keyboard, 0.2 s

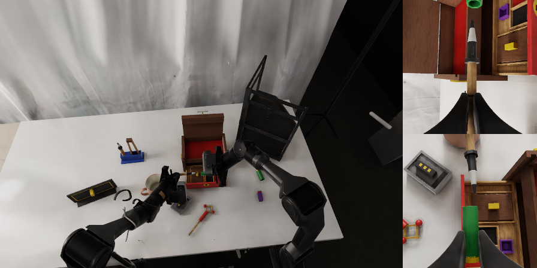R 22 911 438, -51 86 2, -7 -6 100, 14. L -113 915 423, 36 48 80, 4 85 -52, 8. Camera 1057, -1 82 57, 100 1 0

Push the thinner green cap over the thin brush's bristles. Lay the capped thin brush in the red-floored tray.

R> x14 L> d3 s3 i3 e2 j2 x8
